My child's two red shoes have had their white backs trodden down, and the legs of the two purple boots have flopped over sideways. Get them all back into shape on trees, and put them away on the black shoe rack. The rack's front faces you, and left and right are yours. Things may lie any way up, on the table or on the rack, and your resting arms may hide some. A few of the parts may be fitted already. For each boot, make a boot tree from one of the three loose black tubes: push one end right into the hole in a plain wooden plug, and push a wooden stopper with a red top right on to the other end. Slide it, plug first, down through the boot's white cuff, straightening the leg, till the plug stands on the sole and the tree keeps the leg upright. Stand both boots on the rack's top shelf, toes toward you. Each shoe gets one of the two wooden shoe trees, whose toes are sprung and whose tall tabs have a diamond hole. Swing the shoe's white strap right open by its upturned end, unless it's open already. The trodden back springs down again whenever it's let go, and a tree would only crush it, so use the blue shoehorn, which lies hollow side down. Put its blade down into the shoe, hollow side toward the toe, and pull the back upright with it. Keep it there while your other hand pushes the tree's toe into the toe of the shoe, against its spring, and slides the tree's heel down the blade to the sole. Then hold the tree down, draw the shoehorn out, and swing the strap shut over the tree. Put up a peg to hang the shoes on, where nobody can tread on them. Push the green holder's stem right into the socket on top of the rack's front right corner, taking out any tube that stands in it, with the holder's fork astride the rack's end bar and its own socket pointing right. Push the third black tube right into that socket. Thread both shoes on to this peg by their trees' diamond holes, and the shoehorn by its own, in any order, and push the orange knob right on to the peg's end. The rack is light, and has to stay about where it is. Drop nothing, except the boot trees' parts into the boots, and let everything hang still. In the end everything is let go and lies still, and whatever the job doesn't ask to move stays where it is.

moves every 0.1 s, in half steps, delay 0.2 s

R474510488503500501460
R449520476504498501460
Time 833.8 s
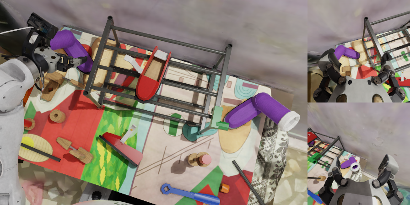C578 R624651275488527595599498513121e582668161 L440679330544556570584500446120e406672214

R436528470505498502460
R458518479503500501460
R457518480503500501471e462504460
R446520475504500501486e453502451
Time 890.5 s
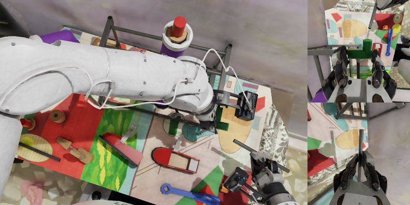C578 R581697255489558581528424558010e595631130 L550686276548586484476496403069e454587276

R487450528525480480491
R487450528523480481491
R491452527522482479491
R491450529524482479491
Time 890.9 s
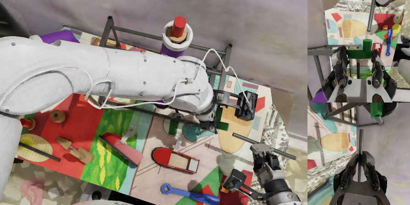C578 R579687261485545588508412546010e597630131 L550686276548586484476496403069e454587276

R489450529524480479491
R494470519514488486491
R501488508505496496491
R501496502
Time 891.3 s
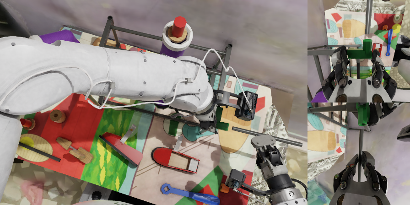C578 R577679265480534592492406533010e599629133 L550686276548586484476496403069e454587276

hold
R501496502
R501496502
hold
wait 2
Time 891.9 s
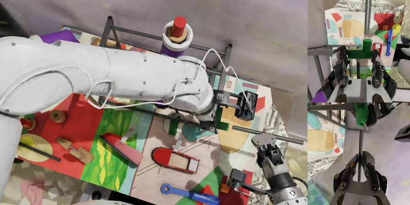C578 R577679266480534592491406533010e599629134 L550686276548586484476496403069e454587276

hold
R494502500
R489504498
R486504497
R487502498
R487504500
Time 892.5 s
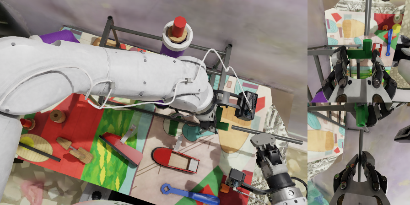C578 R576679266480533592491406532010e599629134 L550686276548586484476496403069e454587276

R486502503
R488502502
R485502501
R485502501
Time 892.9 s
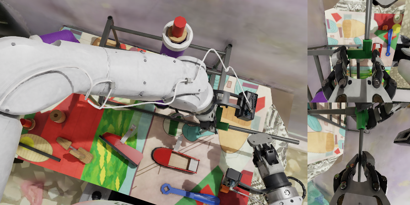C578 R574679266480533592491406532010e600629135 L550686276548586484476496403069e454587276

R482502502
R477502500
R478500497499496503491
R481500500
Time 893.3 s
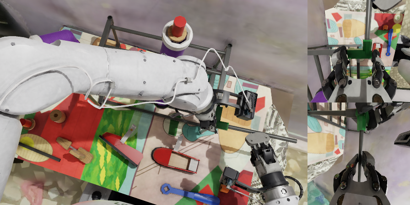C578 R572680266481534592491406533010e601629136 L549686276548586484476496403069e454587276

R479502501
R482500502500500500491
R482500502
R482502502
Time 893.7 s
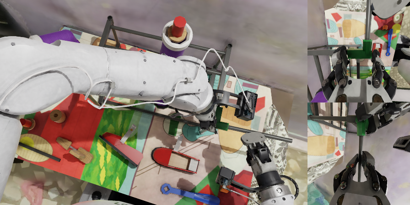C578 R570680267480534592492406533010e602629138 L550686276548586484476496403069e454587276

R485500501
R487500500
R484500502
R482502502
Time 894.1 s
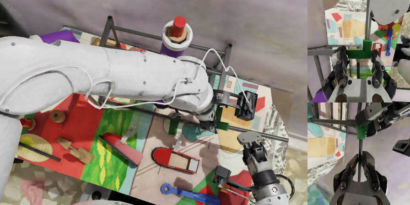C578 R568680267481534592491406533010e603630139 L550686276548586484476496403069e454587276

R479502501
R475500494
R500500500500500500491
L501500497
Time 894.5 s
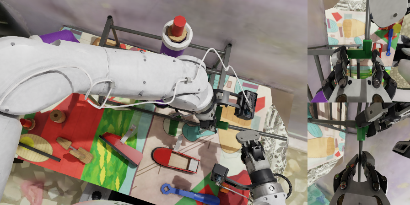C578 R567681268483534593491406533010e603630140 L549686277548586485476496403069e454587276

L501500497
L503500497
L501500497
R497500499500500500535 L501500496500500500518
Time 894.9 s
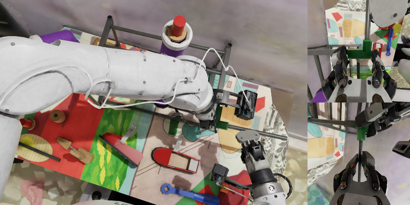C578 R567681268482534592491406533010e603630140 L549686277548586485476496403069e454587276

R497500499500500500535 L501500496500500500518
R497500499500500500528 L499500498500500500515
R499502498500500500509 L499500504
L499500504
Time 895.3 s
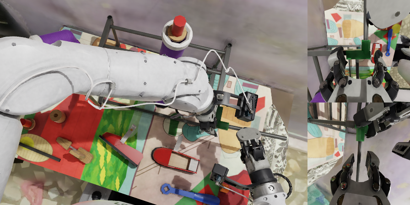C578 R567680268482534593491406532043e603630140 L550686276548586484476496403085e455587276

L499500504
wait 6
R505490473 L485474505
R510480445 L469448509
R510486450 L476450509
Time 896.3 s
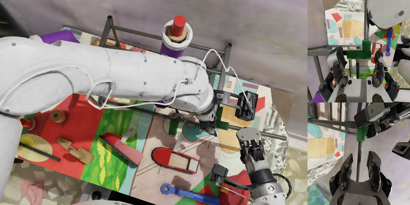C578 R567680267482533593491406532044e602630139 L549685276548586485476496403085e454587276

R499500467491498510540 L464476488498504505486
R483504476485492518540 L444494469495506510486
R481502483489492517527 L442496470497506510491e462488505
R481506490488492515508 L444504467496506512500e464496507
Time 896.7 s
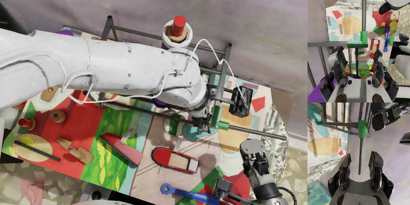C578 R566679258477537590496407537076e596626130 L540678275545588483475494403073e447581277

R477510495486492516500 L443510461494508513500
R477510500487490517500 L440516456494508513500
R486504503493494511500 L461510474496504508500
R487506500493494509500 L460510476496506508500
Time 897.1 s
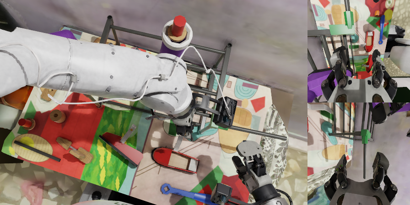C578 R562681256468541585504411545084e597625130 L530680269537590479472489405072e441579278

R478508499488492515500 L447514470497508510500
R477510500487490517500 L434520464496508512500
R487504500493494509500 L460512478496504508500e481508505
R485506501491494510500 L460516484498506507500e476514509
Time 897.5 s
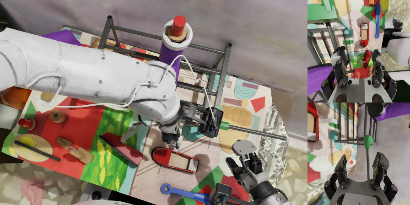C578 R557683256458544579512416553084e600625133 L518683263529592475468484406072e437578278

R477508500486492516500 L449522482498510505500
R474510499487490517500 L434530477496512508500
R485506501493494509500 L459518485496506506500
R485506501490496508500 L461522491497506503500
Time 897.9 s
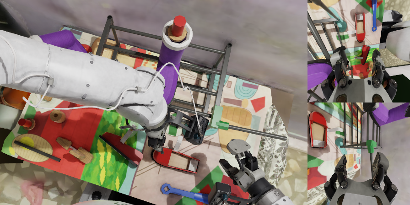C578 R553685255450546573517422560084e603625138 L508687261523593473464482409072e432580279

R475508501484496514500 L448532497498510501500
R470510500483494517500 L434540494497512503500e457528509
R483506500490496508500 L459524493497506503500e470522506
R481504500489498506500 L463526496498506501500
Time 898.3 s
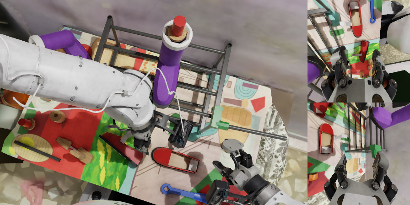C578 R549687255443548567523431568084e607623144 L498693261519594471458481411072e427582280

R470506500483498511500 L453534504499510498500
R464506500479496512500 L438544505497510499500
R479504501489498506500 L462526501498506501500
R479504501488500502500 L463530498499506503500
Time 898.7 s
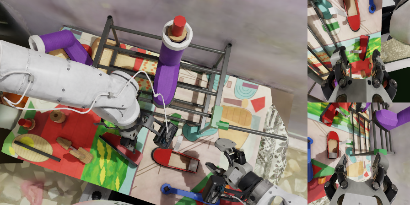C578 R543689255439551561527441576084e611618153 L489700262518593469452481414072e422586281

R470506500479502506500 L456540503502512499500
R461504499477498506500 L444550503501510502500e465536502
R475506496486498503500 L467530501e475526501
R473506497485500501500 L470534500503504501500
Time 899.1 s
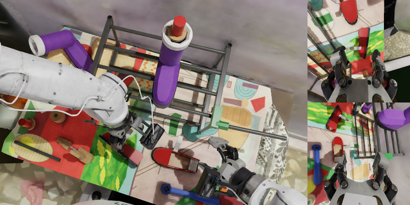C578 R538690255438556555531452582084e616610166 L480707263515594469447482417072e417590281

R468504499480504503500 L463546505508510499500
R460502500478504504500 L451556501507508502500
R474502499487502500500 L471534496
R474500499487502498500 L472536499503504501500
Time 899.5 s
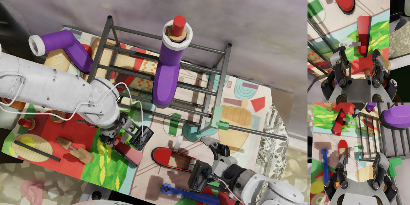C578 R533691255439561550535465587084e616604178 L473716264513595473443485419072e414595281

R468500501480506499500 L468550505509508501500
R460498502478504499500 L456562501510508503500
R475498501487502500500 L473538497505504502500e487530498
R468498501482504498500 L490514495e489516498
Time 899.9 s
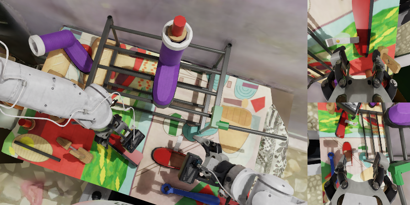C578 R528692255441568544538476589084e615601188 L466725265511597478439489421072e412600281

R456502501471510496500
R441498502467510497500
R443498501467510497500
R465498504482504498500
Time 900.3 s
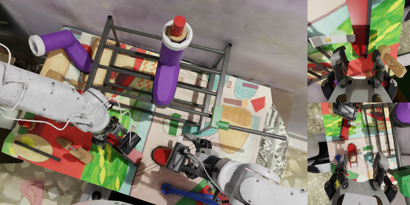C578 R521693255445577534545492589084e612599200 L465727265510597479440489421072e411603281

R470498505486502497500
R469502503480508497500
R465496504480506499500
R480498503489502498500
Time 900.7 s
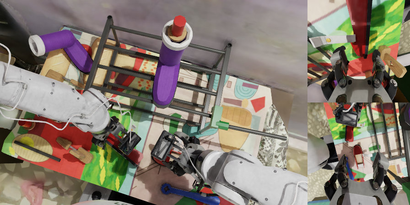C578 R514693255449582524550505587084e607598211 L465727265510597479440489421072e411603281

R482498504493502498500
R482500502489504500500
R482498502489504500500
R484498504491502499500
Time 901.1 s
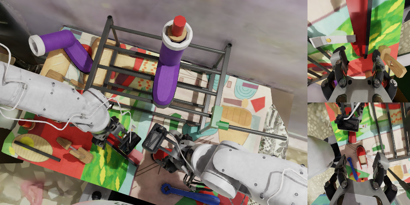C578 R510693255451585518552512584084e603597217 L465727265510597479439489421072e411603281

R484498502491502499500
R484500502491502499500
R485500501493502498500e480488522
R490498502e486486514
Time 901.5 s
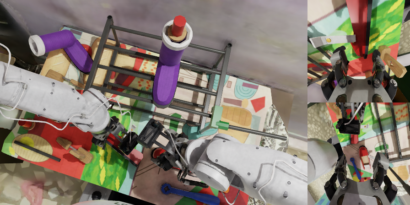C578 R507693255452587513554518582084e600597220 L465727265510597479439489421072e411603281

R497496503
R499498504
hold
hold
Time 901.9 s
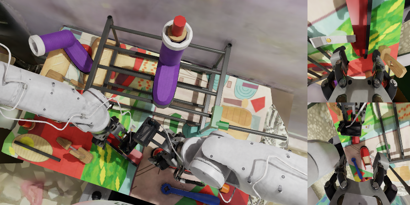C578 R506693255452587512555519581084e598596222 L465727265510597479439489421072e411603281

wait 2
L501516496
L502530493
L500532489
L499526492
L500522494
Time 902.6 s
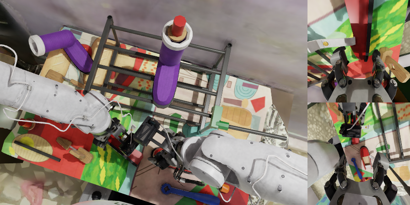C578 R506693255452587512555519582084e598596223 L466730264511597479439489421072e413605282

L501518496
L501514497
L499512498
L499512498
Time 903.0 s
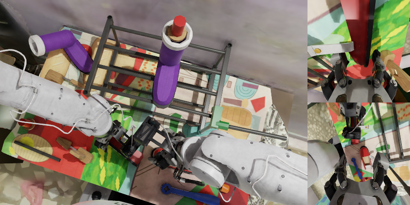C578 R506693255452587512555519582084e598596223 L466735263510597478439489421072e414609282

L501514497
L501512497
L500506500
hold
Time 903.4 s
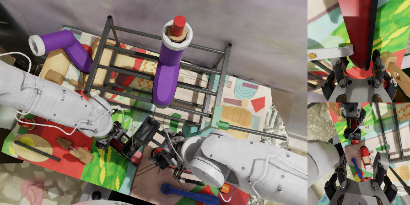C578 R506693255452587512555519582084e598596223 L466737262510597479439489421072e415610282

hold
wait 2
L500500500500500500460
L500500500500500500460
L500500500500500500460
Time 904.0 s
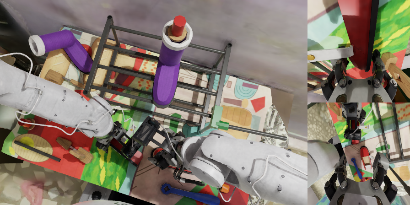C578 R506693255452587512555519582084e598596223 L466737262510597479439489421066e415611282

L497502499498500501460
L497502499498500501460
L497502499500500500460
hold
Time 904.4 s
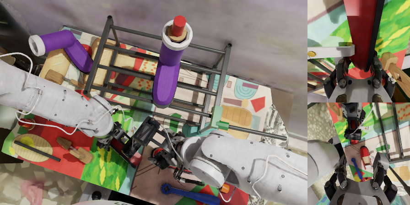C578 R506693255452587512555519582084e598596223 L466737262511597478439489421057e415610282

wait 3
L497486499
L497470499
L503474501
L503488501
hold
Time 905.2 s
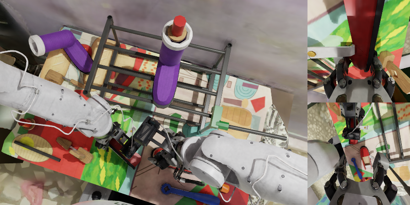C578 R506693255452587512555519582084e598596223 L466734262510597478439489421057e414609282

hold
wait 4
L508482505510500488490
L515464512523500477490
L514456510526498472490
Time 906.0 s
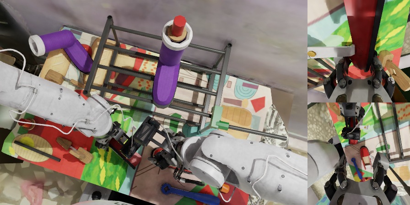C578 R506693255452587512555519582084e598596223 L467732263514597482439494421056e411607281

L513454508524498472490
L513454508524498472490
L515454507526498472490
L513456506526498472490
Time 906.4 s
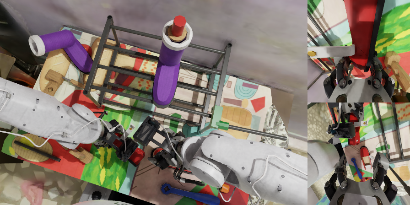C578 R506693255452587512555519582084e598596223 L471723266534594501441522422056e401603278

L513458506525498474490e445506471
R486476509486508507500e491486505 L511458507525498474490e449510470
R471452521472514512500e487486511 L513456506524498472490
R467440539471516515500 L513458506524498472490
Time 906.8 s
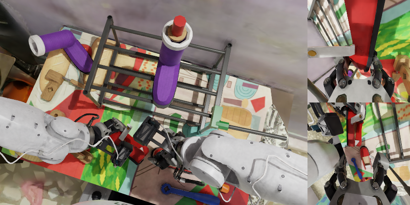C578 R505691255450586508556525579084e598595223 L474714269552583520449549429056e391603273

R465442538471516515500 L513460508526498472490
R480468522484510508500 L511460507524498472490
R494492506 L510462505522498473490
R501502496 L504480501514498484490
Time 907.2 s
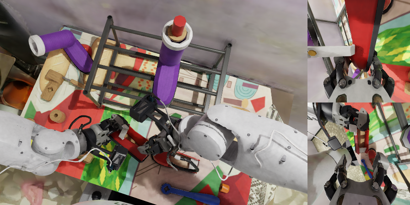C578 R499681261443582499561542567084e595594225 L478704272568564535463572441056e385605269

R501502496 L503484501512498487490
R501502497 L506474506517500483490
Re494492502 L506478504514500484490
Re494490502 L501490502507498491490
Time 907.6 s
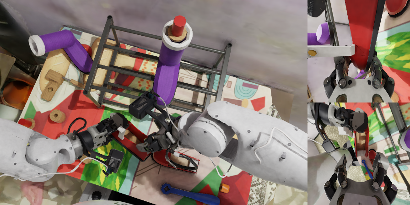C578 R499681261443582499561543567084e595594225 L479699273575552542472581449056e383608267

L501490504508498493490e490516489
L503488503507500491490e487516488
L504488505507500491490
L505488502507500491490
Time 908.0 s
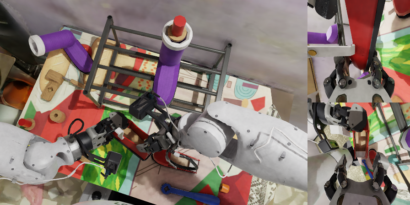C578 R499681261443582498561543567084e595593226 L480695274578542546479587455056e382610266

L503488503508498493490
L505490502508500493490
L504492501506500494490e486516486
L502496499e486512486
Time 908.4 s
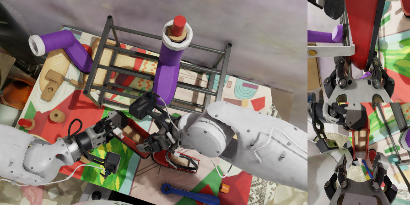C578 R499681261443582498561543567084e595593226 L481693275580535549485591461056e381612265

hold
hold
hold
hold
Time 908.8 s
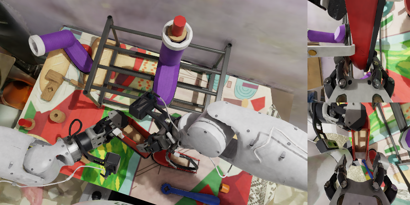C578 R499681261443582498561543567084e594593226 L481692275580533549486591462056e380614264

R487520498
R476534498502502499500
R475538494
R479532495
R484526497
R489522498e480496516
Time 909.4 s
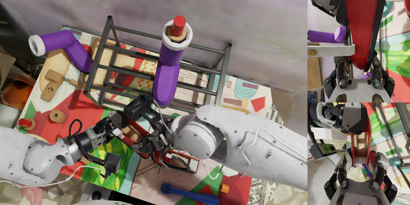C578 R494687261443582500561542567084e591595230 L481692275581533549486591462056e380614264

R491516499e479490514
R494514500
R494512502
R494514500
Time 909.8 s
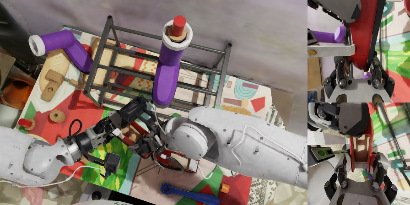C578 R492690261443582500561542567084e588596232 L481692275581533549486591462056e380614264

R493516498
R493512498e484492510
R497508499e488488507
hold
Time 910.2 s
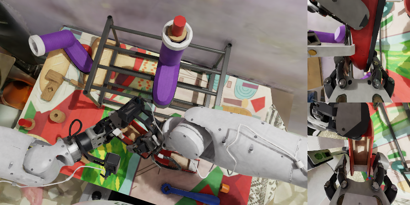C578 R490692260443582499561543567084e586596234 L481692275581533549486591462056e380614264

hold
hold
hold
R500500500502500499460
R500500500502500499460
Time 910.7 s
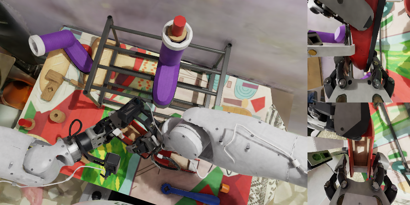C578 R491693261444583499561542567084e585595234 L481692275581533549486591462056e380614264

R499500498500500500460
R499500498500500500460
R499500498500500500460
R499500498500500500460
